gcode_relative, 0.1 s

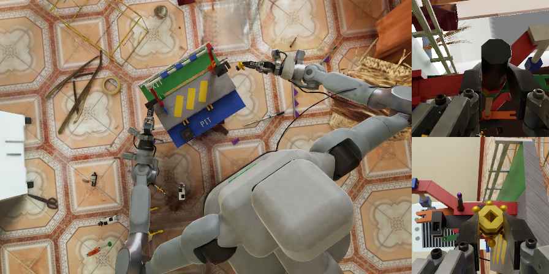R 442 -256 385, 70 71 -9, 0 -12 -99, 22. L 508 168 417, 74 -67 11, -14 0 99, 22. Camera 223 91 1533, 4 -3 -100, -56 -83 0

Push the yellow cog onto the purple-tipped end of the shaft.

T1 G91 G1 X13.1 Y2.5 Z7.9 A1.8 B-2.4 C-0.3 S0.0
T2 G91 G1 X0.0 Y0.0 Z0.0 A0.0 B0.0 C0.0 S0.0
